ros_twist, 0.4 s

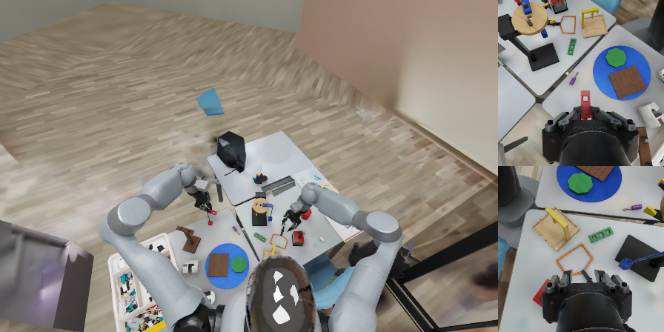R 492 -126 108, -17 31 -93, 81 58 4, 45. L 502 276 244, -7 -29 -96, -95 30 -3, 18. Camera -56 63 1292, 64 2 -77, 5 -100 1

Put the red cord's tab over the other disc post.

right_twist: {linear: {x: -0.010, y: 0.016, z: 0.004}, angular: {x: 0.07, y: 0.03, z: -0.35}}
right_gripper: {position: 0.046}
left_twist: {linear: {x: 0.039, y: -0.113, z: 0.007}, angular: {x: 0.02, y: 0.02, z: 0.11}}
left_gripper: {position: 0.000}
